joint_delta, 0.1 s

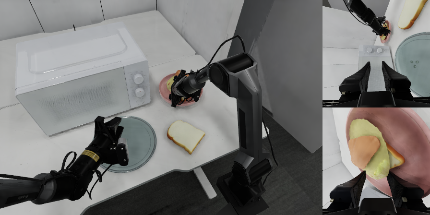R joints 6 118 -59 62 -17 65, 480 -313 41, 67 -18 -72, -55 53 -64, 56. L joints -53 97 -28 -9 -52 86, 281 -5 190, 71 -68 -21, -24 5 -97, 30. Camera -112 21 727, 58 -26 -77, -40 -92 0

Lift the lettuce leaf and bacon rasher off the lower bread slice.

R533494541433397592499 L500500500500500500499
